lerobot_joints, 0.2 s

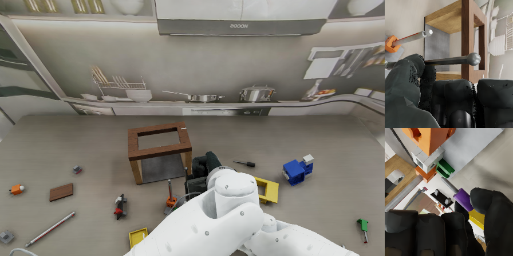R joints -59 -55 13 -76 -100 -4 -39, 361 29 26, 11 42 -90, -31 -85 -43, 12, tips -14 -137 174, -15 -162 174, -15 -132 119, 0 -126 108, 13 -127 98. L joints 66 -97 -35 -88 126 -23 -85, 434 1 153, -4 57 -82, 100 -4 -7, 1, tips -1 149 182, -2 159 173, -9 142 118, 2 139 106, 16 129 87. Camera 96 -6 694, 72 1 -69, 3 -100 1
{"right_j1.pos": -59.0, "right_j2.pos": -55.0, "right_j3.pos": 13.4, "right_j4.pos": -75.9, "right_j5.pos": -99.7, "right_j6.pos": -4.2, "right_j7.pos": -38.6, "right_grip.pos": 12, "right_thumb_x.pos": -13.6, "right_thumb_y.pos": -137.3, "right_thumb_z.pos": 174.2, "right_index_x.pos": -14.7, "right_index_y.pos": -162.1, "right_index_z.pos": 173.7, "right_middle_x.pos": -14.8, "right_middle_y.pos": -132.0, "right_middle_z.pos": 119.0, "right_ring_x.pos": -0.2, "right_ring_y.pos": -126.5, "right_ring_z.pos": 107.5, "right_little_x.pos": 12.6, "right_little_y.pos": -127.5, "right_little_z.pos": 98.1, "left_j1.pos": 65.6, "left_j2.pos": -97.1, "left_j3.pos": -34.6, "left_j4.pos": -87.8, "left_j5.pos": 126.3, "left_j6.pos": -23.3, "left_j7.pos": -84.8, "left_grip.pos": 1, "left_thumb_x.pos": -0.8, "left_thumb_y.pos": 149.1, "left_thumb_z.pos": 182.2, "left_index_x.pos": -2.5, "left_index_y.pos": 158.7, "left_index_z.pos": 173.4, "left_middle_x.pos": -9.2, "left_middle_y.pos": 141.9, "left_middle_z.pos": 117.9, "left_ring_x.pos": 1.9, "left_ring_y.pos": 139.1, "left_ring_z.pos": 106.0, "left_little_x.pos": 16.2, "left_little_y.pos": 129.1, "left_little_z.pos": 86.9}

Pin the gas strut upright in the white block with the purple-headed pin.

{"right_j1.pos": -58.8, "right_j2.pos": -55.9, "right_j3.pos": 13.4, "right_j4.pos": -74.4, "right_j5.pos": -99.9, "right_j6.pos": -4.1, "right_j7.pos": -39.3, "right_grip.pos": 7, "right_thumb_x.pos": -14.0, "right_thumb_y.pos": -137.3, "right_thumb_z.pos": 174.3, "right_index_x.pos": -14.9, "right_index_y.pos": -162.3, "right_index_z.pos": 173.8, "right_middle_x.pos": -14.8, "right_middle_y.pos": -132.0, "right_middle_z.pos": 119.0, "right_ring_x.pos": -0.2, "right_ring_y.pos": -126.5, "right_ring_z.pos": 107.5, "right_little_x.pos": 12.6, "right_little_y.pos": -127.5, "right_little_z.pos": 98.1, "left_j1.pos": 68.8, "left_j2.pos": -99.8, "left_j3.pos": -37.6, "left_j4.pos": -86.2, "left_j5.pos": 132.1, "left_j6.pos": -25.1, "left_j7.pos": -82.1, "left_grip.pos": 0, "left_thumb_x.pos": -1.0, "left_thumb_y.pos": 148.9, "left_thumb_z.pos": 182.3, "left_index_x.pos": -2.5, "left_index_y.pos": 158.8, "left_index_z.pos": 173.5, "left_middle_x.pos": -9.2, "left_middle_y.pos": 141.9, "left_middle_z.pos": 117.9, "left_ring_x.pos": 1.9, "left_ring_y.pos": 139.1, "left_ring_z.pos": 106.0, "left_little_x.pos": 16.2, "left_little_y.pos": 129.2, "left_little_z.pos": 86.9}
